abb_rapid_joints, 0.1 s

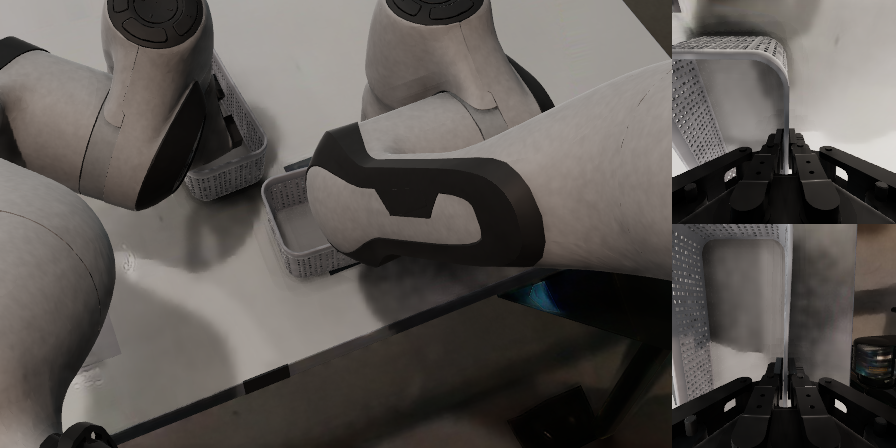R joints 5 25 2 -112 -2 140 50, 628 -168 47, 5 1 -100, -100 -5 -6, 4. L joints -10 55 -10 -69 26 144 91, 819 25 46, 41 3 -91, -18 98 -4, 4. Camera 144 43 859, 52 -16 -84, -29 -96 0
T_ROB_R: MoveAbsJ [4.9,25.5,2.4,-111.9,-1.6,140.4,50.2], vmax, fine, tool0;
T_ROB_R: g_MoveTo 4.3;
T_ROB_L: MoveAbsJ [-10.2,54.6,-9.6,-68.7,26.4,143.7,91.4], vmax, fine, tool0;
T_ROB_L: g_MoveTo 4.5;

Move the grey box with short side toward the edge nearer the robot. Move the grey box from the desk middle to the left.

T_ROB_R: MoveAbsJ [4.8,22.2,2.6,-111.4,-1.3,136.1,50.1], vmax, fine, tool0;
T_ROB_R: g_MoveTo 0.2;
T_ROB_L: MoveAbsJ [-9.6,51.6,-10.6,-69.5,25.8,141.1,92.5], vmax, fine, tool0;
T_ROB_L: g_MoveTo 0.0;
